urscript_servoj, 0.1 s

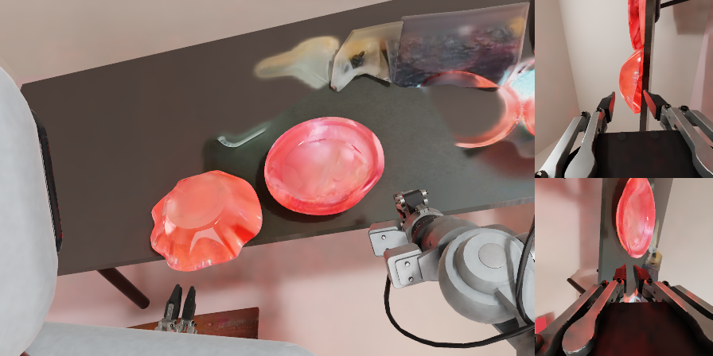R joints -68 36 9 128 -45 -18 -41, 453 -151 121, 73 31 -60, 56 23 80, 17. L joints 87 -70 -10 -66 71 5 -76, 323 232 9, 93 -11 35, 35 -4 -94, 50. Camera -6 -190 844, 55 29 -79, 16 -96 -24
servoj([-1.1874, 0.6312, 0.1604, 2.2337, -0.7805, -0.3154, -0.7081]) # right
rq_move(212) # right
servoj([1.5201, -1.2160, -0.1659, -1.1505, 1.2387, 0.0796, -1.3190]) # left
rq_move(129) # left

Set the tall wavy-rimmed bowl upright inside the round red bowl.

servoj([1.4820, -1.2296, -0.1692, -1.0778, 1.2353, 0.0591, -1.3734]) # left
rq_move(128) # left
